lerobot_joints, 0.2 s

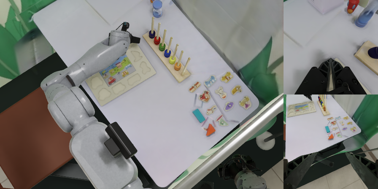R joints 37 -20 -68 -102 60 10 37, 387 -242 181, 21 53 -82, 93 -37 0, 78. L joints 94 -55 -92 -86 -80 38 53, 400 475 12, 36 34 -87, 69 -72 0, 0. Camera 15 -169 1780, 15 21 -97, 81 -59 0
{"right_j1.pos": 37.1, "right_j2.pos": -19.5, "right_j3.pos": -67.7, "right_j4.pos": -102.5, "right_j5.pos": 60.1, "right_j6.pos": 9.6, "right_j7.pos": 37.0, "right_grip.pos": 99, "left_j1.pos": 93.8, "left_j2.pos": -55.0, "left_j3.pos": -92.1, "left_j4.pos": -86.4, "left_j5.pos": -79.6, "left_j6.pos": 38.3, "left_j7.pos": 53.3, "left_grip.pos": 0}

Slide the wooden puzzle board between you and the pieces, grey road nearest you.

{"right_j1.pos": 37.1, "right_j2.pos": -19.5, "right_j3.pos": -67.7, "right_j4.pos": -102.5, "right_j5.pos": 60.1, "right_j6.pos": 9.6, "right_j7.pos": 37.0, "right_grip.pos": 100, "left_j1.pos": 94.1, "left_j2.pos": -55.8, "left_j3.pos": -90.4, "left_j4.pos": -88.4, "left_j5.pos": -79.0, "left_j6.pos": 38.5, "left_j7.pos": 53.8, "left_grip.pos": 0}
